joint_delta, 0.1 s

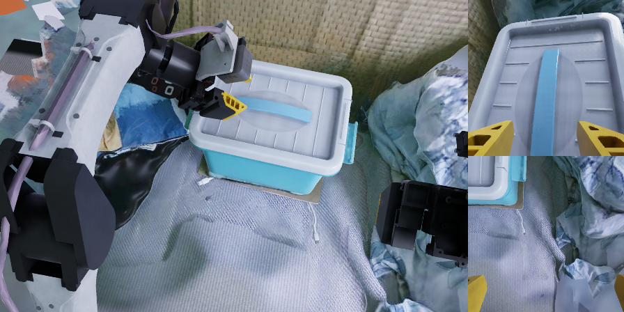R joints -12 78 97 -84 -6 -11, 276 -211 313, 44 1 -90, 1 -100 -1, 94. L joints 1 127 123 -73 55 88, 469 45 219, 15 -82 -56, -98 -5 -19, 45. Camera 110 -15 704, 45 9 -89, 20 -98 0

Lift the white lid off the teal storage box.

L489552587452536559500
